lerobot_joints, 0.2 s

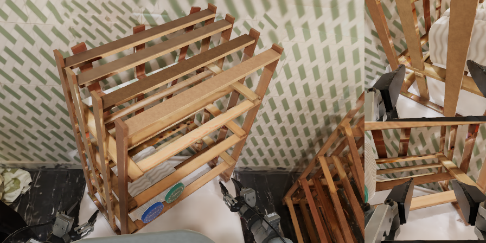R joints -82 60 41 101 27 -6 -20, 527 -320 275, 93 26 -24, 27 -96 1, 48. L joints 85 -65 -27 -115 -17 15 15, 466 149 268, 84 -42 -34, -45 -89 0, 71. Camera 12 -1 1171, 66 -16 -74, -12 -99 11
{"right_j1.pos": -81.9, "right_j2.pos": 60.5, "right_j3.pos": 41.2, "right_j4.pos": 100.8, "right_j5.pos": 27.1, "right_j6.pos": -5.8, "right_j7.pos": -20.3, "right_grip.pos": 48, "left_j1.pos": 85.2, "left_j2.pos": -64.7, "left_j3.pos": -26.5, "left_j4.pos": -115.5, "left_j5.pos": -17.1, "left_j6.pos": 14.9, "left_j7.pos": 15.2, "left_grip.pos": 71}

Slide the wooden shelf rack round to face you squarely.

{"right_j1.pos": -76.4, "right_j2.pos": 58.0, "right_j3.pos": 40.4, "right_j4.pos": 92.8, "right_j5.pos": 27.9, "right_j6.pos": -4.0, "right_j7.pos": -24.2, "right_grip.pos": 48, "left_j1.pos": 86.1, "left_j2.pos": -62.9, "left_j3.pos": -25.5, "left_j4.pos": -114.9, "left_j5.pos": -16.9, "left_j6.pos": 13.7, "left_j7.pos": 17.7, "left_grip.pos": 65}
